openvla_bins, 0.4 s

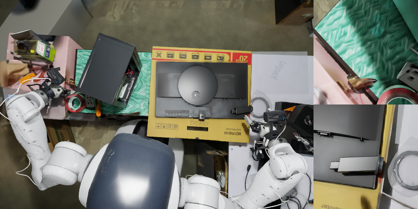R 448 38 894, -11 -76 64, 99 -14 1, 120. L -420 -121 985, 50 -57 66, 67 73 12, 120. Camera 1182, -2 -6 -100

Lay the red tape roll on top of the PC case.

128 128 128 128 128 128 255 117 157 160 116 119 160 255
